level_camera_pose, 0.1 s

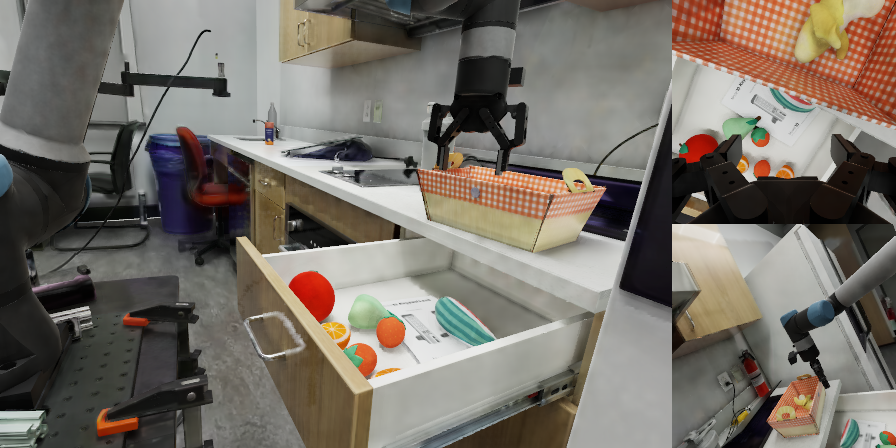R 215 64 590, -1 100 -6, 82 -3 -58, 78. Camera 388, 1 27 96, 100 -5 0
R554516398499600494582497442078

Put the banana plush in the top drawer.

R566505409503600491564492423079
